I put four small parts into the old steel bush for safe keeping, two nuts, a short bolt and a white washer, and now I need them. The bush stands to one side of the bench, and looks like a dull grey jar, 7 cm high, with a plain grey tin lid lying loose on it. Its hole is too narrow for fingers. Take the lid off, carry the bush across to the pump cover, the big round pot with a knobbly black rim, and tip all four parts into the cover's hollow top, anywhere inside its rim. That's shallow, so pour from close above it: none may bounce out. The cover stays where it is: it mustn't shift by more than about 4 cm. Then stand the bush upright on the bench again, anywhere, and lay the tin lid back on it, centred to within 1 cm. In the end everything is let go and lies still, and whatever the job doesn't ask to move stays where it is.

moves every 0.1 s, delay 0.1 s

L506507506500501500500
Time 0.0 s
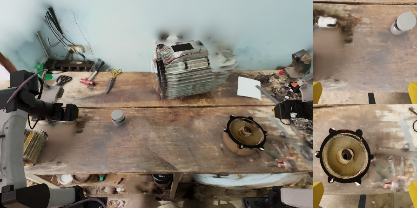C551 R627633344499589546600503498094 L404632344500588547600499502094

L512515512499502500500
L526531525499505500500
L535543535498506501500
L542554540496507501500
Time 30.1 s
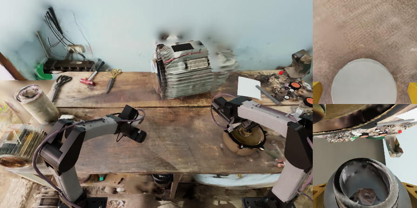C551 R615663368584537539463488592067 L466703364520592535587500451093

hold
hold
hold
hold
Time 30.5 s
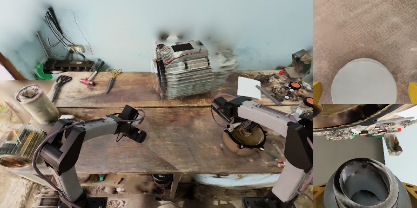C551 R615663368584537539462489592067 L466703364520592535587500451093

hold
hold
hold
hold
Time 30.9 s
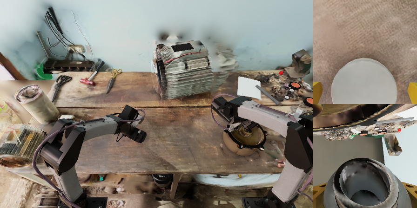C551 R615663368584537539462489592067 L466703364520592535587500451093

R498497499501501505490 L500500500500500500460
R496494499502502510490 L500500500500500500460
R484489500505503522490 L500499500500500500460
R474484501507504531490 L500499500500500500460
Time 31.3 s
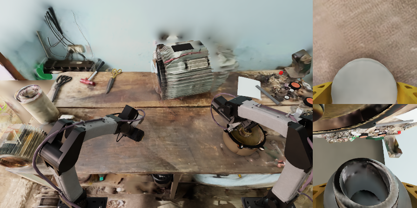C551 R614663368583541538463488592067 L466703364520592535587500451065

R457486502510505540490 L500500500500500500460
R444492501510505544490 L500499500501500500460
R434500500509506547490
R431505498507506548490
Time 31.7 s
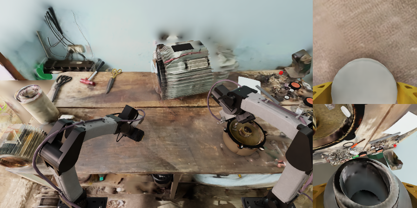C551 R603658370566563541473469591067 L466703364520592535587500451065

R430507498506507549490 L501494498
R429508498504506549490 L503487496
R425505500505506551490 L507473490500501500490
R423501499505505551490 L512459487502502499490
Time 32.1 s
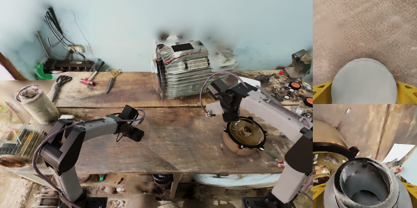C551 R581661372532583545498453588067 L465703362517593531588500452065

R423500497504505552490 L522451482505507497490
R425501493503504552490 L532446481507510495490
R430513488500503551490 L535449474507513495490
R432522486498501550490 L536455469506515495490
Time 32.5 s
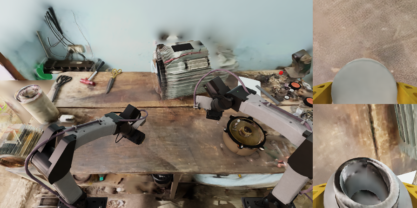C551 R562661376499583555523446581067 L470694354519594529584500446065

R433529484497500550490 L535460467505516496490
R433530483497499550490 L534461468504516496490
R433527482497497550490 L528466477505513495490
R433524482497496549490 L522470485505510495490
